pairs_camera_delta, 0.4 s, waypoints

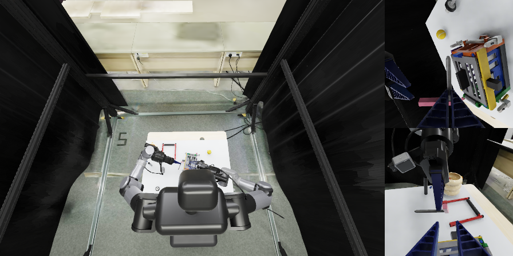R -23 283 1205, -90 -22 37, 32 -91 25, 25. L -103 291 1251, 81 43 39, -45 3 89, 5. Camera 1440, 1 -42 -91

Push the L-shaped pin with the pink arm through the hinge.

R: position x=-9 y=-2 z=+4 rotation rx=+0.2 ry=+0.1 rz=-0.2 grip=+1 | L: position x=+3 y=-2 z=-4 rotation rx=-1.7 ry=+0.6 rz=-2.6 grip=-5
